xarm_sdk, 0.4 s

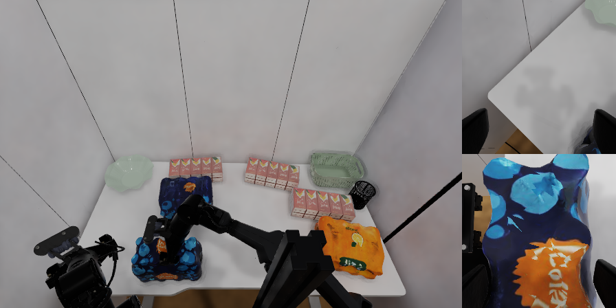R 180 230 159, -13 45 -88, 99 4 -13, 84. L 117 404 275, 50 48 -72, 66 -75 -5, 85. Camera -115 51 891, 70 -2 -72, 0 -100 3
right.set_servo_cartesian([180.1, 230.3, 159.5, -171.9, -26.7, 88.6])
right.set_gripper_position(713)
left.set_servo_cartesian([116.8, 404.3, 274.6, -176.4, -43.8, 38.9])
left.set_gripper_position(723)

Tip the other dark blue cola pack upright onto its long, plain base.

right.set_servo_cartesian([181.8, 229.7, 174.9, -173.2, -28.1, 88.8])
right.set_gripper_position(847)
left.set_servo_cartesian([211.1, 409.2, 290.5, -164.7, -29.4, -5.0])
left.set_gripper_position(512)
